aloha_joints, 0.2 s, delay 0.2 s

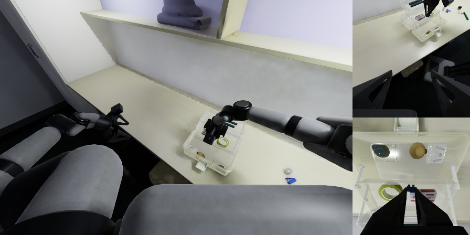R joints -38 40 -54 -92 -44 -19 -72, 486 -129 110, -1 0 -100, 53 85 0, 18. L joints 16 75 16 -114 32 10 -67, 462 292 200, 22 -71 -67, -94 -33 4, 90. Torso joints 668. Base. Camera 62 58 682, 71 1 -71, 1 -100 0
[0.284, 1.305, 0.274, -1.990, 0.552, 0.166, -1.169, 0.99, -0.660, 0.696, -0.941, -1.598, -0.776, -0.339, -1.265, 0.20, 0.668, 0.000, 0.000, 0.000]

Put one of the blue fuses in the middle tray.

[0.284, 1.305, 0.274, -1.990, 0.552, 0.166, -1.168, 0.99, -0.648, 0.677, -0.941, -1.573, -0.797, -0.343, -1.252, 0.07, 0.668, 0.000, 0.000, 0.000]
